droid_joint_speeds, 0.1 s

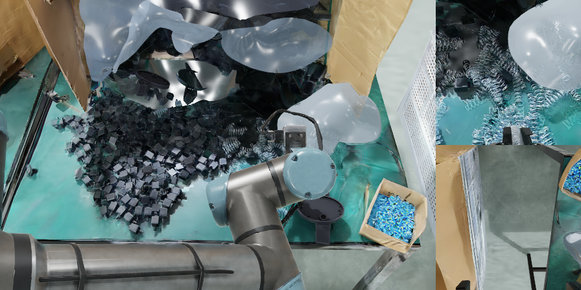R joints 44 -127 111 -96 -71 -41, 372 -542 411, 47 -1 -88, 2 100 0, 88. L joints 16 -58 94 -135 -61 109, 446 -99 80, 50 0 -86, 0 -100 0, 11. Camera -1 -4 842, 56 7 -82, 4 -100 -5

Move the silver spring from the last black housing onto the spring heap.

[0.00, 0.00, 0.00, 0.00, 0.00, 0.00, 0.00, -0.01, 0.01, 0.03, -0.05, 0.00, -0.01, 0.97]
